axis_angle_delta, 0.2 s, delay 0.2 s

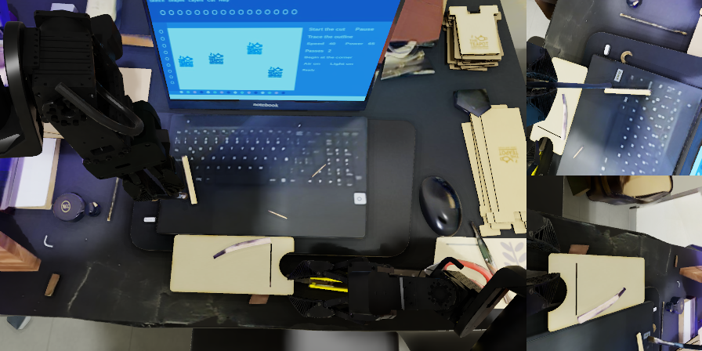R 153 17 35, -2 78 -62, 100 3 1, 25. L 268 203 192, -18 -6 -98, 32 -95 -1, 8. Camera 153 30 716, 27 7 -96, 6 -100 -6

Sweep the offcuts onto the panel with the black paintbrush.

right position: 0.0 0.0 0.0; gripper: 1.8
left position: 3.5 1.1 0.0; rotation: 0.02 -0.12 0.99 5.1; gripper: 0.0
